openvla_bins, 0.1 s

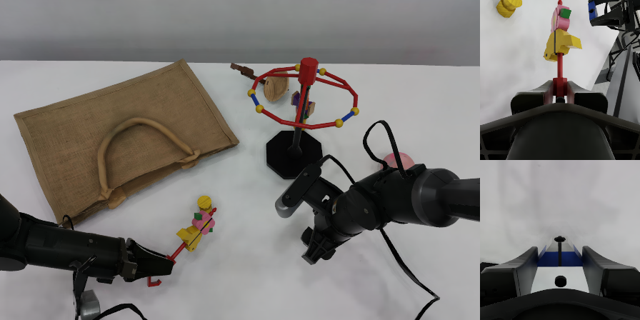R 135 121 673, -13 35 93, -64 69 -35, 49. L -126 171 643, 86 27 44, 45 3 -89, 17. Camera 698, -2 -54 -84

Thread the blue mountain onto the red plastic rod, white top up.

123 127 129 130 129 143 21 128 128 128 128 128 128 0
